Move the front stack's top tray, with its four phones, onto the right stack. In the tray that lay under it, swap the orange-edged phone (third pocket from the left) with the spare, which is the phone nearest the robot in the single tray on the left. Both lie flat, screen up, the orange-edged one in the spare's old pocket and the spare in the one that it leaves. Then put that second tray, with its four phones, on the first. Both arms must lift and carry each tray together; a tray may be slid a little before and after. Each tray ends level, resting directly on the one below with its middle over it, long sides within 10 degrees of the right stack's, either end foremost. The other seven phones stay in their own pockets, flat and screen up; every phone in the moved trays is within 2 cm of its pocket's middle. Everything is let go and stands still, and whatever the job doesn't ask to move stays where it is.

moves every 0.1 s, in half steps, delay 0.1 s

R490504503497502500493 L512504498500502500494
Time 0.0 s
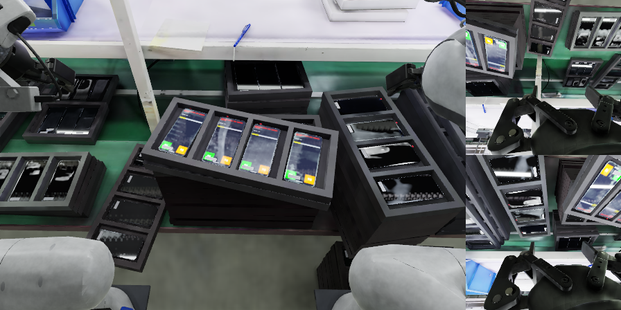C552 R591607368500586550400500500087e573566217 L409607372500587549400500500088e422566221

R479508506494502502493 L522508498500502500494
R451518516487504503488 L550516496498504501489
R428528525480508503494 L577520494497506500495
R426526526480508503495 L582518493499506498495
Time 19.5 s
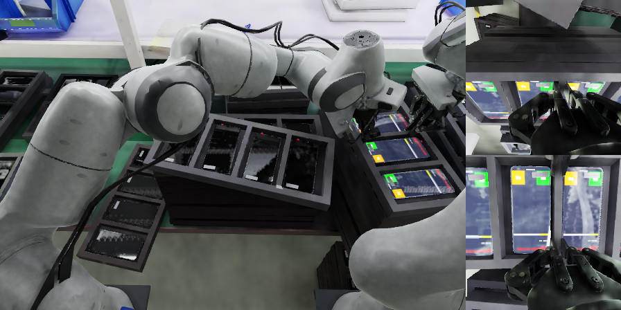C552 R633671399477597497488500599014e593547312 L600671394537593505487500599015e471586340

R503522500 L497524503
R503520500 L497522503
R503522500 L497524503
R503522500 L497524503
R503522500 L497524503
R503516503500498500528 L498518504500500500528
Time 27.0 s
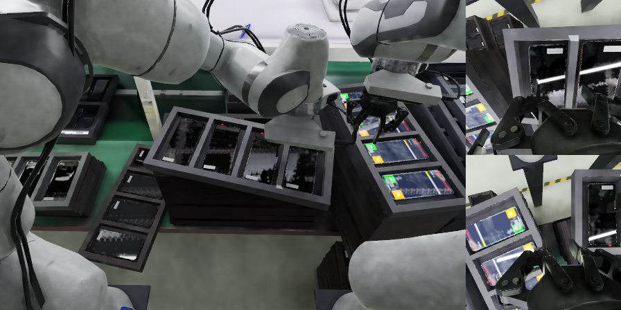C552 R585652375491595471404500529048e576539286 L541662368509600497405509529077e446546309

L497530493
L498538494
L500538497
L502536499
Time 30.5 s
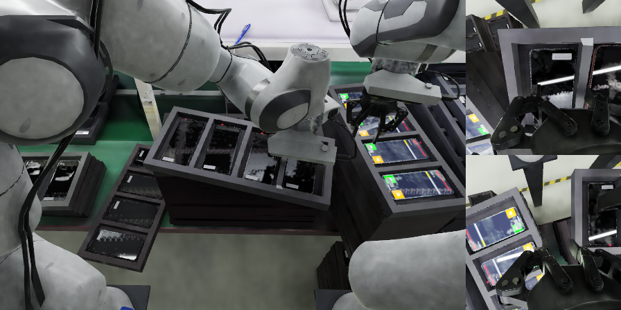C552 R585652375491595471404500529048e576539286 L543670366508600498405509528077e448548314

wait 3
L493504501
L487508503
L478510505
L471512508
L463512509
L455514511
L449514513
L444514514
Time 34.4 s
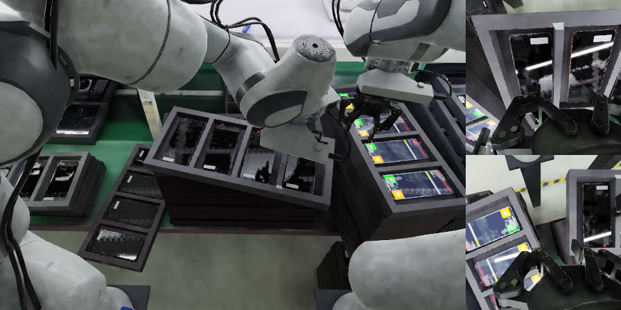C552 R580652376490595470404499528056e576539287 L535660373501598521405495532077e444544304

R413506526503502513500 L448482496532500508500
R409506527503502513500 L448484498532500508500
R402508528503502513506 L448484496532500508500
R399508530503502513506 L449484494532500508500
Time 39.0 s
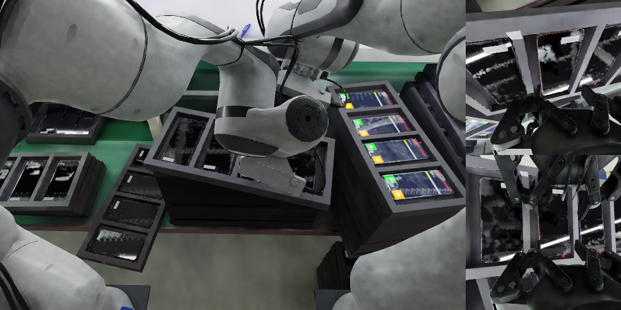C552 R526659387469591473407476528067e571542301 L522659375493584554407474528077e440541294

R500518497500494500500 L487522503
R502526499 L487530503
R501532502 L490534503
R501530504 L493528501
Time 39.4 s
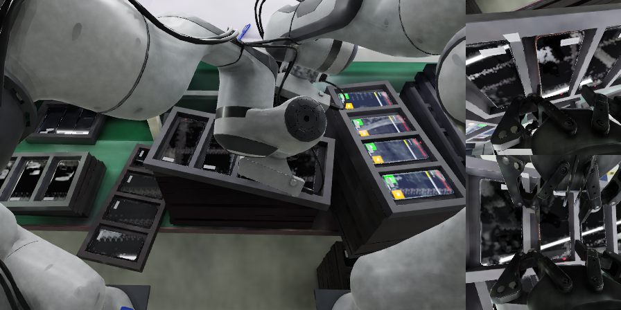C552 R526660386469591473407476528067e571542302 L521661376492584553408474528077e441541295

R499530506501494502500 L496524501
R498528507501494502500 L498520501
R498526507 L501518502
R498526507 L504516502
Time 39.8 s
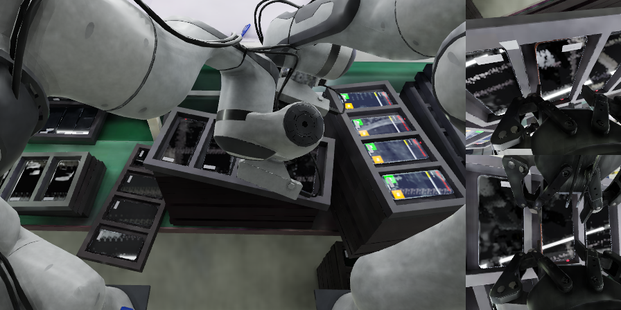C552 R526664386469591473407476527067e571542303 L521665376491585553408473528077e442542297

R498526507 L506516501
R498522507 L508514501
R498518507 L508512501
R497514505 L508508501
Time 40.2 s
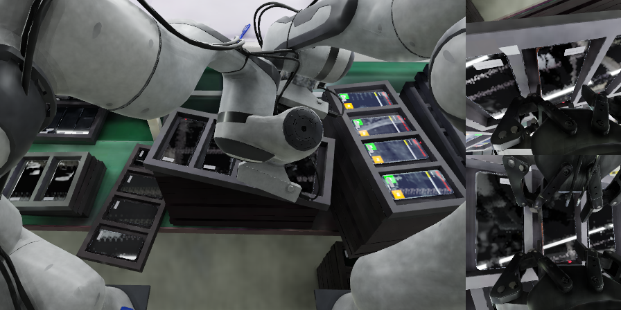C552 R526665386469591473407476527067e571543304 L521666375491585553408473527077e442542298

R497514505 L508508501
R498512504 L508506501
R498508504 L508502501
R501502504 L510500502505500496500
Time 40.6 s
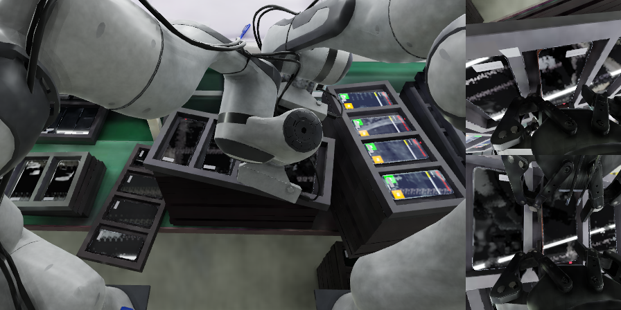C552 R526667386469591473406476525066e571543305 L521667375491585552408473527077e443542299

R501498504 L508500501505500496500
R501496504 L506500501
R501496504 L504502499
R501496504 L504502499
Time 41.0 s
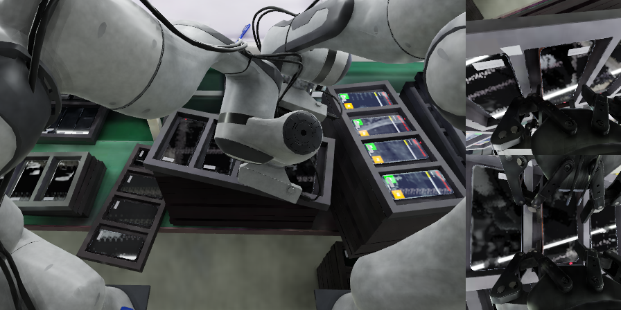C552 R526668386469591473406476525066e570543306 L521667376492584554407474527077e443542299

R503496503 L503502497
R503498503 L503502497
L503502497
L503502497
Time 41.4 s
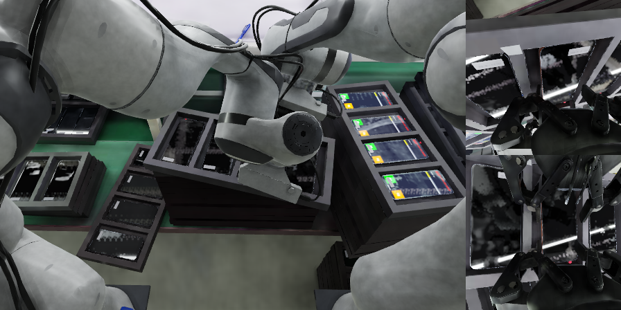C552 R525667387469591473406475525066e570543306 L521667376492584554407474527077e443542299

L503502497
L503502497
L503502497
L503502497
R496500498500500503500 L503502497
R494500499501500507500 L503502497
R492500499502500512500 L503500497
R488498502504502515500 L503502497
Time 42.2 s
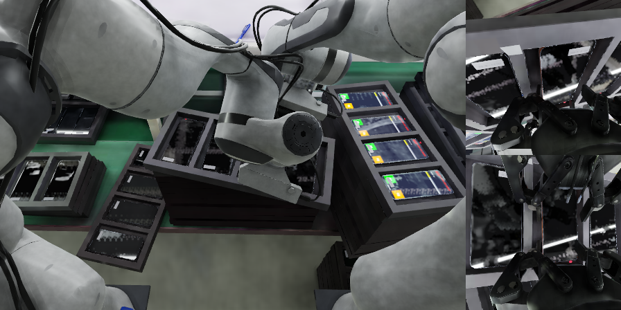C552 R526667387468591473406475524066e571543306 L521667376492584554407474527077e443542299

R487498500504502515500 L503502497
R487498500503502513500 L503500497
R488500497503502510500 L503502497
R488500497503502510500 L503500497
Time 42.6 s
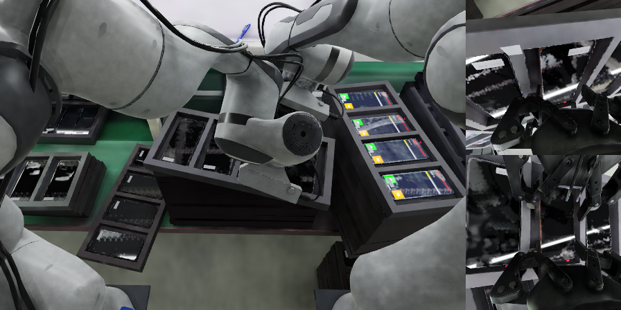C552 R525667388464589474408470524066e571543306 L521667376492584554407474527077e443542299

R489500496502504509500 L503500497
R489502496502504506500 L503502497
R489502496502504506500 L503502497
R489502493502502506500 L503500497
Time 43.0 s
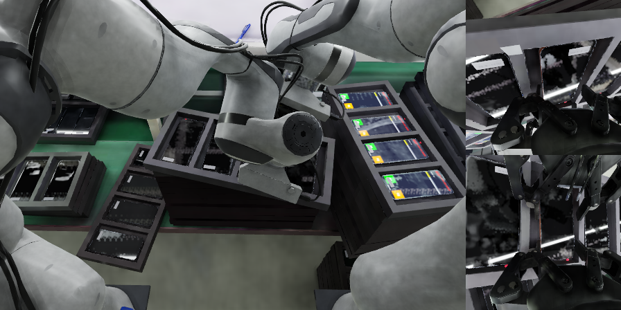C552 R525667388462589474408468524067e571543306 L521667376492584554407474527077e443542299

R489502493 L503500497
R489502493 L503500497
R489502496 L503500497
R489502496 L503500497
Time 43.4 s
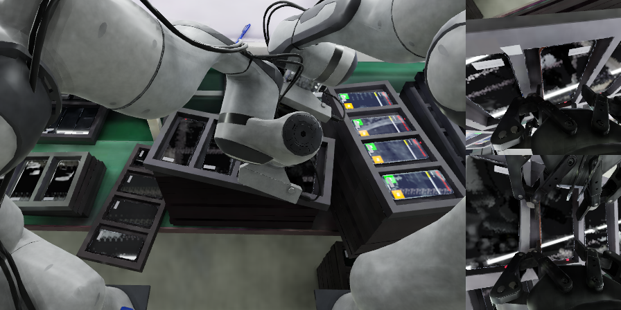C552 R525667388460588474409466524067e571543306 L521667376492584554407474527077e443542299

R489500496 L503500497
R489500496 L503500497
R485500497 L505500496
R480500498 L505500496
R473500498 L507500497
R467500501 L509500495
R466500502 L511500494
R461500503 L513500494
R461498503 L513500494
R461496503 L513500494
R461490503 L513500494
R461482503 L513500494
R460474504 L513500494
R458464503 L513500494
R458456503 L513500494
R458450503 L513500494
R460448504 L513500494
R458448505 L513500494
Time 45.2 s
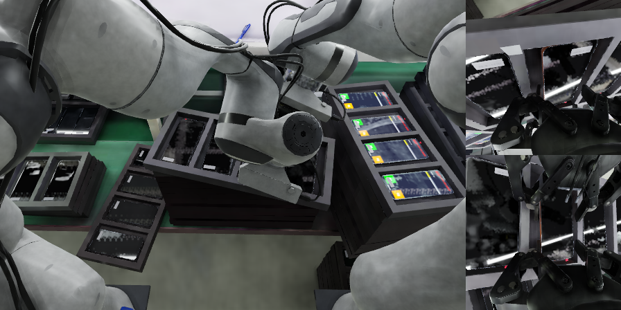C552 R524666387460588474409466524067e571543305 L521667376492584554407474527077e443542299

R458448508 L513500494
R459450510 L513500494
R459452510 L513500494
R461454508 L513500494
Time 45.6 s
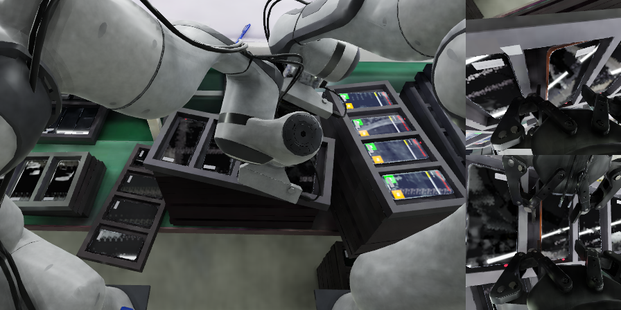C552 R524662387460588475409466523067e571542303 L521667376492584554407474527077e443542299

R461462508 L513500494
R463468509 L513500494
R465474508 L513500494
R465476508 L513500494
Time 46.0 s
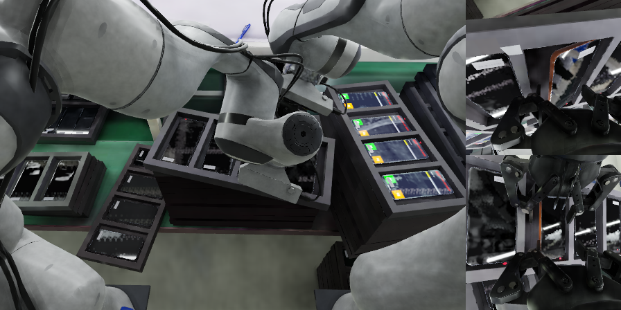C552 R523660387460588475409465523067e571542302 L521667376492584554407474527077e443542299

R465478508 L513500494
R465478508 L513500494
R466478509 L513500494
R466478509 L513500494
R469480507 L511500494
R474482506 L509500495
R475484504 L506500495
R478486505 L505500496
R478486505 L500498497500502503500
R478486505 L494498499501502507500
R478486505 L488496502503502510500
R478486505 L484496503503502513500
R478486505 L480494503504500515500
R478486505 L478494502504500515492
R478486505 L477492503504500517492
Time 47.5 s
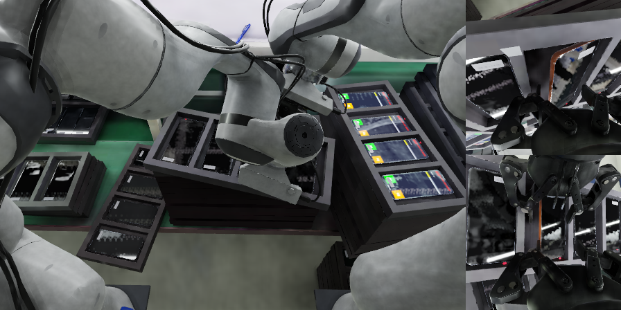C552 R523660387460588475409465523067e571542302 L521667376491583555408472527076e443542299

R478486505 L478490505504500515489
R478486505 L478488508503500513500
R478486505 L479486509503500510500
R478486505 L476488512503500510500
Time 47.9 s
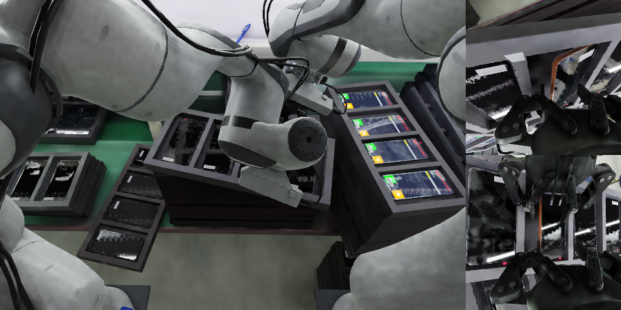C552 R523660387460588475409465523067e571542302 L521667374490583555408471527064e443542299

R478486505 L476488512503500510500
R478486505 L476488512503500510500
R478486505 L476488512503500510500
R478486505 L480488511503498510500
R478486505 L485488507502498506500
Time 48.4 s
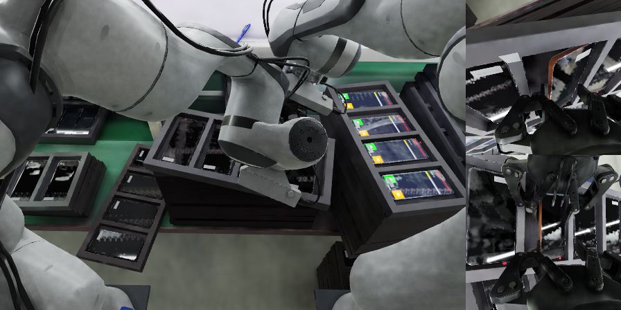C552 R523660387460588475409465523067e571542302 L520667375487582556409467527064e443542299

R478486505 L491490505
R478486505 L493492501
R478486505 L493492501
R478486505 L493492501
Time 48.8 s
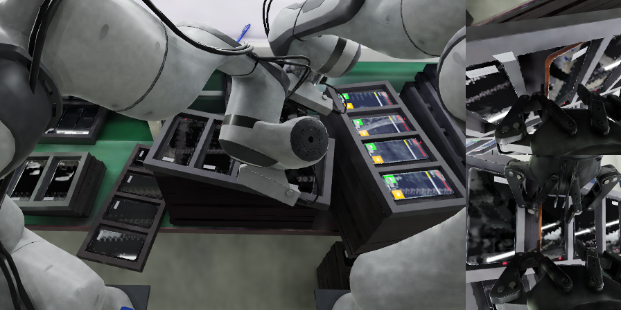C552 R523660387460588475409465523067e571542302 L519666376486582556410466527064e443542299

R480488503 L493494501
R480488503 L496496501
R483490504 L496498501
R483492504
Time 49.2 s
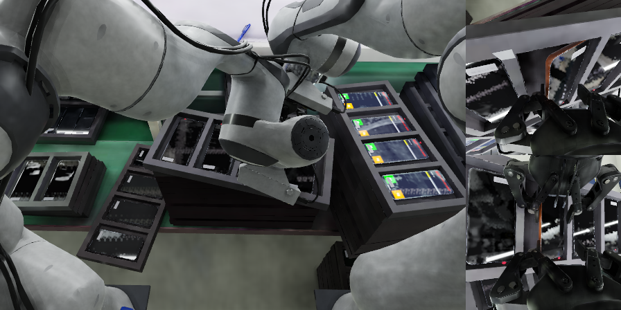C552 R523659388460588476409465523067e571542301 L519666376486581556410466526064e443542299

R483492504
R483492504
R484494503 L497496500
R486494501 L497492500
R490496500 L497486500501500504494
R496500498 L496480498502500509494
R503498497 L494472499504500512493
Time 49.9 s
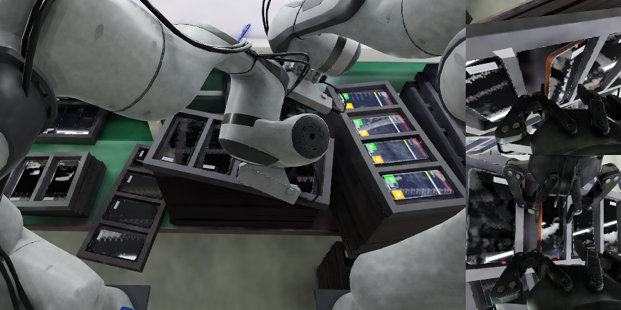C552 R522659388459588476409465523067e571542301 L519664376485581556410465526058e443542297

R509496495 L490470503504500515500
R516498495 L490472503503500513500
R524498491 L490476503500500510500
R528488490 L496486501
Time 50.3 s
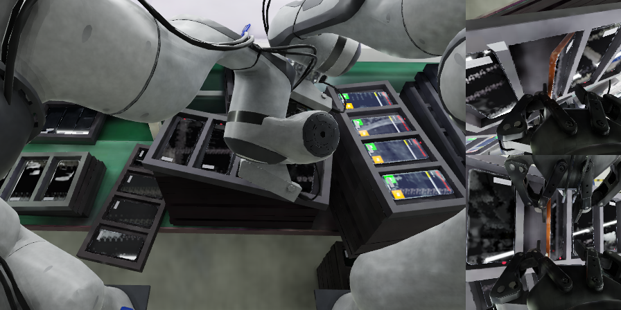C552 R522659388459588476409464523067e571542301 L517659376480579558412459525056e442541295

R532476489 L500492497
R536458487498502494500 L506500498
R537442486497502490500 L509506495
R539438484495500481500 L509510495499502498478
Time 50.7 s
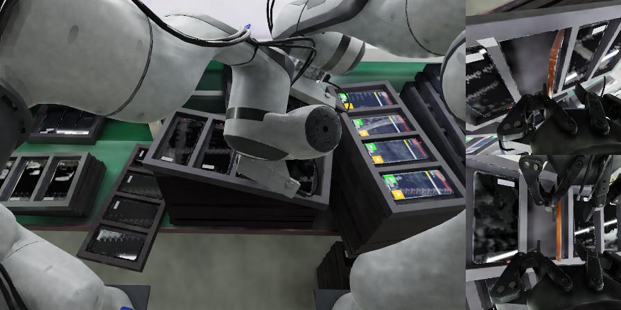C552 R525657387459588476410465524067e572541300 L515656377478578559413457524056e441541293

R540438486493502475500 L509512492499502498478
R546444487492502471500 L509514492499502498460
R551450487491502469500 L508516491499502498460
R557458485489502468500 L508516491497502497465
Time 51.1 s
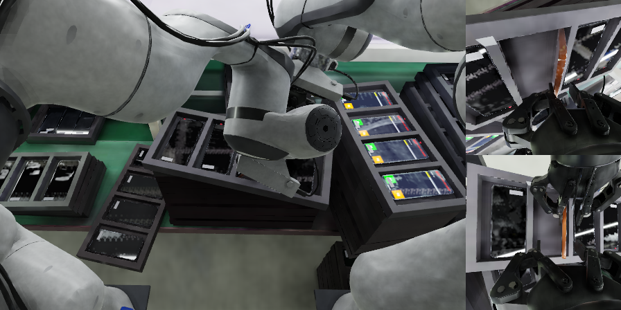C552 R529649385468591473406474524067e572540295 L515656377478578559413457524026e441541293

R562462484491504466500 L509516492497502497474
R558468487491504469500 L509516492497502497483
R554472487492504473500 L507516492499502498490
R542478492495504481500 L509506492499502498490
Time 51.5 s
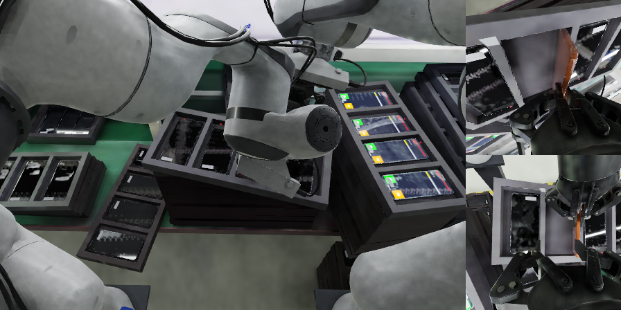C552 R535646383479593470404487524067e572540294 L515656377478578559413457524010e441541293

R532482495496504485500 L512496493499502498490
R526484497497504490500 L515482493
R523484497497504490500 L517472492
R523484500498504491500 L518464493
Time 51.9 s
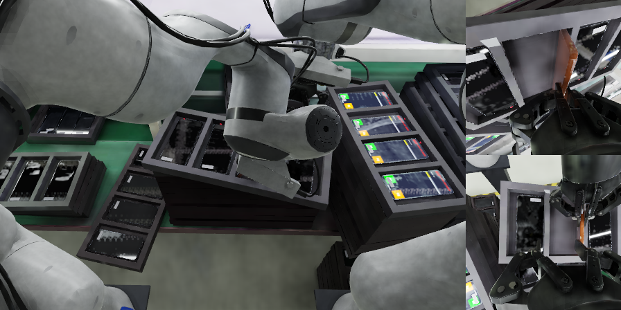C552 R537646383481593469404489524067e572540293 L516656376478578558413457524010e441541292

R523484500498504491500 L517462496
R518486501499504493500 L516462500
R513490500 L514464502
R506496498 L514464502
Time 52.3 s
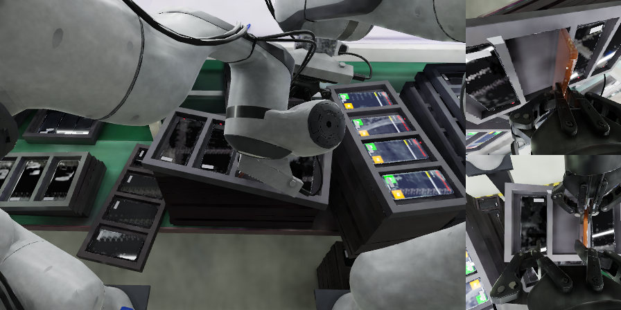C552 R539644383484594469404492526067e572540293 L516653375479579558413458525010e440540290

L514464502
L514464502
L514470502
L514476502
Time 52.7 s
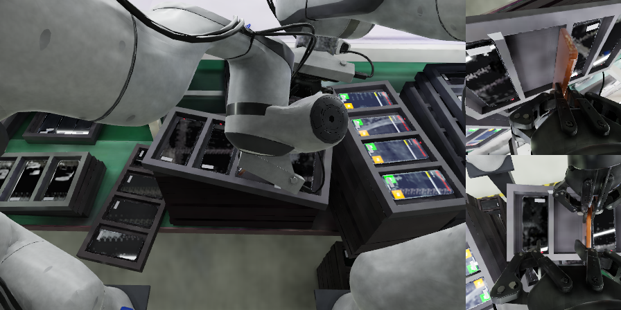C552 R539643383485594469404493526067e572540293 L517650375479578558413458525010e439540289

L512480503
L511484501
L511486501
L508490501
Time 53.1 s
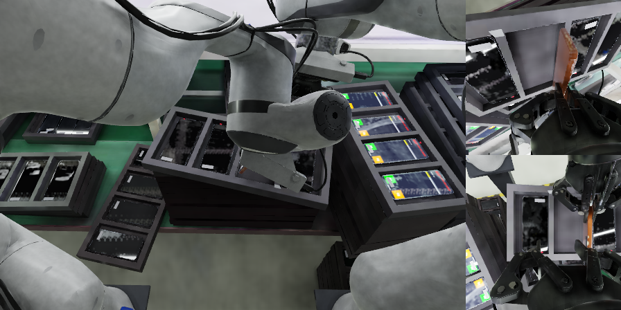C552 R539643383485594469404493526067e572540293 L517648375479578558413458525010e439540288

L504496502
hold
hold
hold
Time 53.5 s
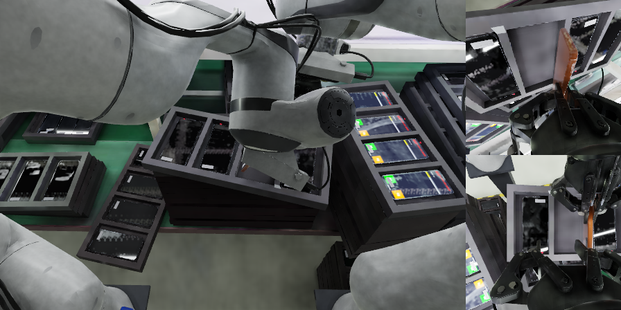C552 R539644383485594469404493526067e572540293 L518647375479578559413458525010e439540288

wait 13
L497496490
L494492479
L481482457
L466470435
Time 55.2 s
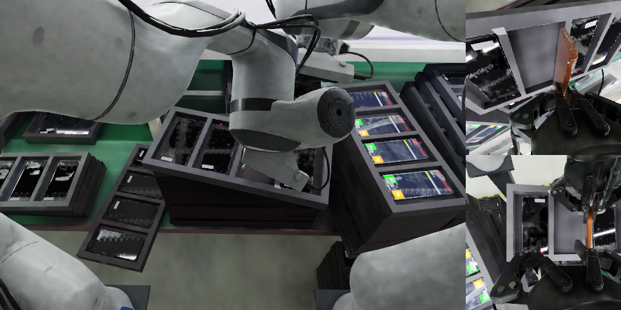C552 R539644383485594469404493526067e572540293 L518648374479579557413458525010e438540286

L439464436503508500490
L412460448504512502490
L416466465506512501490
R493500498500498500500 L408474491506514498490
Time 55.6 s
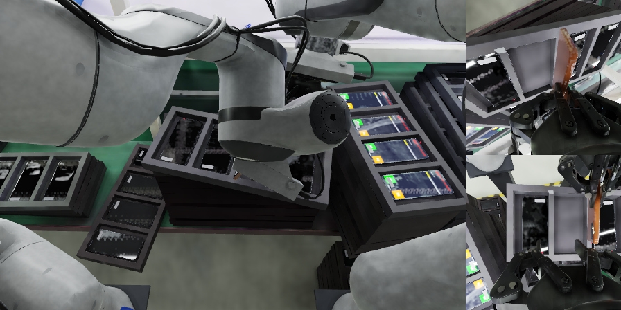C552 R539644383485594469404493526067e572540293 L512644368479579557414457527010e434539279

R486500498501496502500 L407482508505516496490
R479500496501494502500 L403490519502518496490
R482500497501494502500 L423494513502516496490
R467498491503490503495 L423494513502516496490
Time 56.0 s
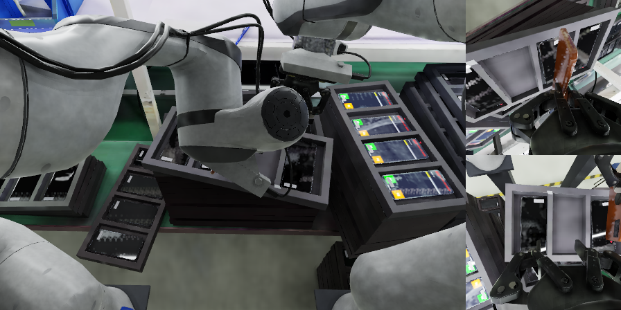C552 R538644382485594469403493525067e571540293 L499642370482579559416456532010e426540268

R452498488503486503495 L424494514502518496490
R436498484504484505500 L414492520502520496490
R445498485504486505500 L428492516505516496490
R435498483504484505500 L425492519505518496490
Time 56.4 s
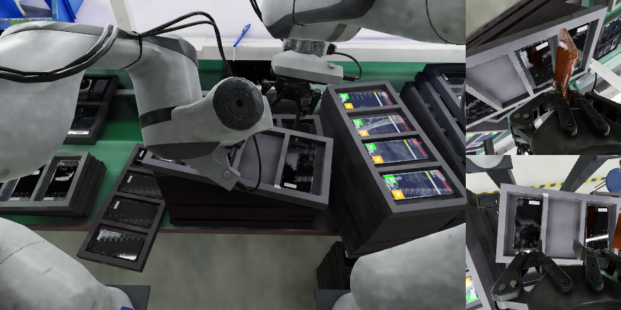C552 R530644381487594470402492518061e570540292 L487642375486580558418458539010e419541262

R428498481505482506500 L422490521506520498490
R416496478506478508500 L413492526506522498490
R429496482505482506500 L429492521506518498490
R428496481505482506495 L428492519506518498490
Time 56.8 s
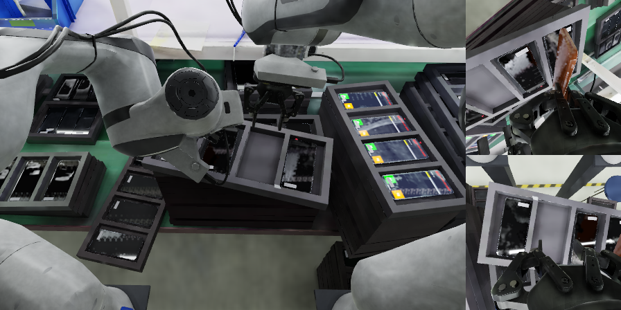C552 R520644378487595471401489508061e569540292 L475641379491580559421458544010e415543258

R424496482505480506495 L428492519506518498490
R415496481505478506500 L419492524506520498490
R429496485504482505500 L434494520506516498490
R425496486505480506500 L433496518506518498490e461514480
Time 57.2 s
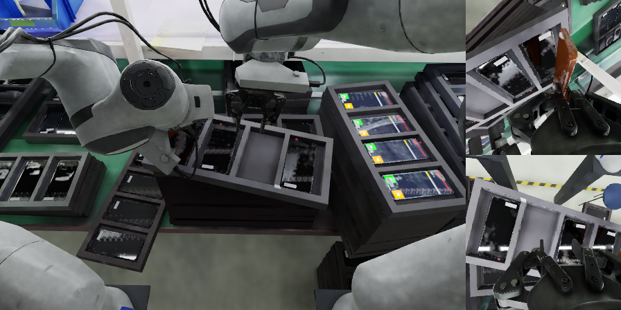C552 R509644374489596473401488497056e567540291 L464641384495580560424458549010e411544255

R420496490503480507500 L433496518506520498490e459514484
R409494489503476507500 L425496522505522496490
R424494492502482506500 L444496514505518496490
R420494493502480506495 L443494515505518496490
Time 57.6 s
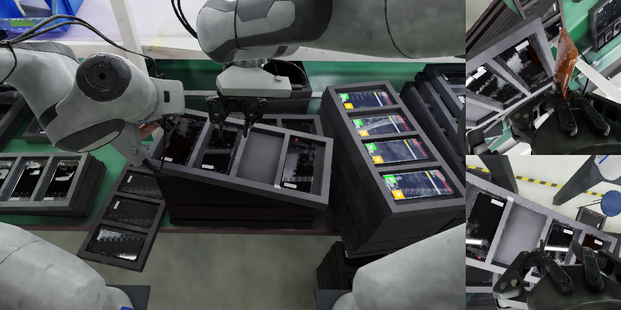C552 R500644372489596475402486488056e566540291 L453640388498580560427458554010e407545255

R417496492503480507495 L441494516505520496490
R407496493503476507500 L431494522505522496490
R424496494502480506500 L447494517505518496490
R420496493504480505500 L447498514506518498490
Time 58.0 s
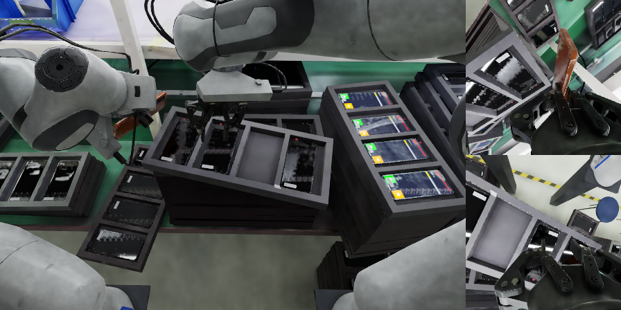C552 R489643369489597477404484478051e564540293 L441640392503580560430459559010e403546255

R417496495504478505500 L448500516506522498490
R407496493505474503500 L439502520506524498490e431522507
R426496498504480502500 L458500515505520496490
R423496497505480503495 L457506514505522496490
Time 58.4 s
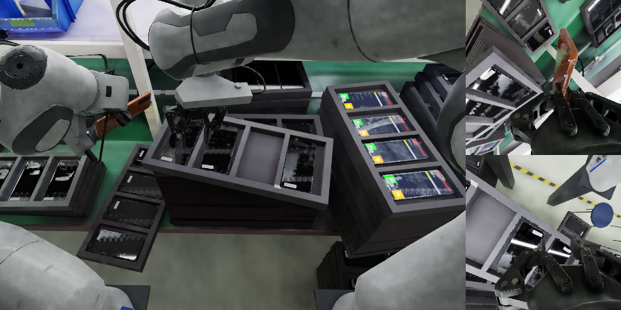C552 R476643365489597478408482466051e561542296 L428642395508580559435459564010e396548255

R419496498505478503495 L456510512506524498490
R407496495505476503500 L443518512506528498490
R423496497503480503500 L459512510506522498490
R421496497503480503500 L459516507506524498490
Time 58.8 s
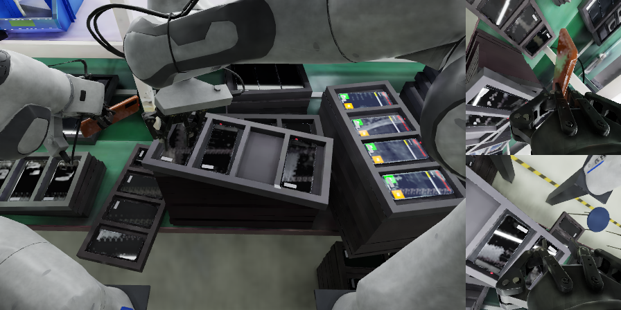C552 R465643363489597480412481456046e558543299 L418646395514580558442459570010e388552256

R418496497504480505500 L458520505506526498490
R407496495507476505500 L448528506506530498490
R422496496505480503500 L461522506505524496490
R419496495504480505495 L458522505503524495490
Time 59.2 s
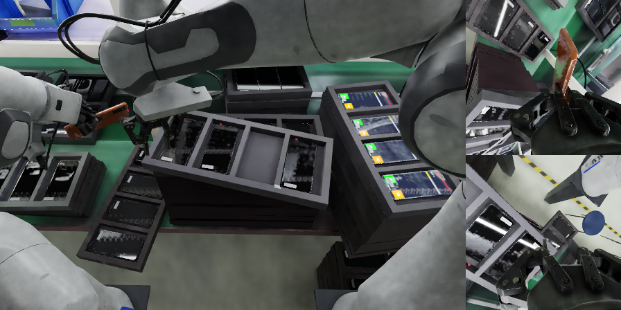C552 R454643360489598482417481447046e555545303 L408651395519580557450458576010e379557255

R415494496504480505495 L455524505503526495490e411588479
R404494495505476503500 L445530505503530495490e407600477
R419494498504480505500 L462522507503524495490
R417498495504480505500 L461522508505524493490
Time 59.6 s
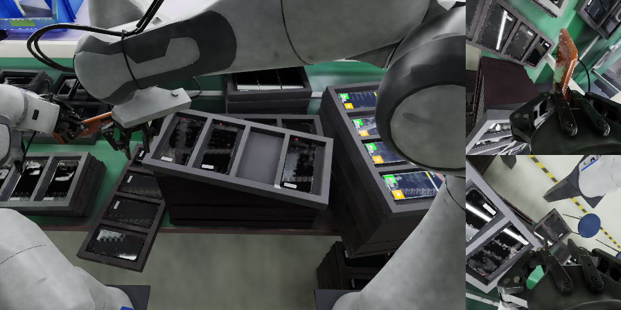C552 R445643358489598484422482440041e551548307 L399656395524580554457459580010e371565253

R415500496504480505500 L459524510506526495490
R407500495504476505500 L446532510505530496490
R421498497503480503500 L460524511503524495490e440590489
R425510499503480503500 L457524514504524492490
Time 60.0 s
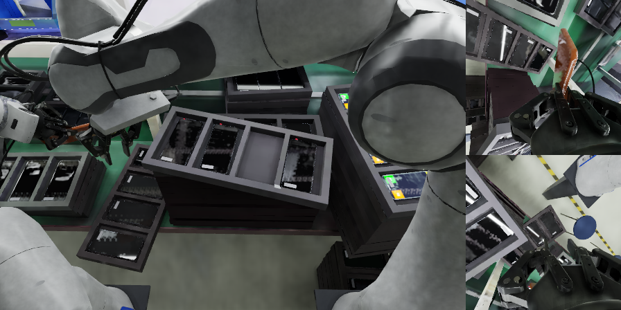C552 R432643355489598486430482431041e545552311 L387663394530581551467459585010e363576250

R429522501503480503500 L456526515504526492490
R428532499504478505500 L446532515505528493490
R440526502503482503500 L460524517505524493490
R443540502504482505500 L457526519505524493490
